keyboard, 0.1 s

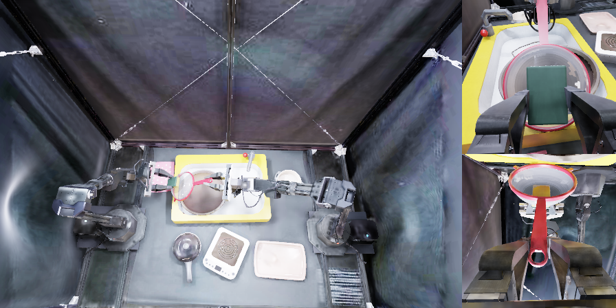R -83 1043 392, -98 17 11, -10 7 -99, 15. L -238 1103 405, 97 25 -3, -4 6 -100, 34. Camera 1241, 2 90 44, 100 -2 0

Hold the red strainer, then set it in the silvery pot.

R> f1 x15 L> a2 r2 w1 l1 x34
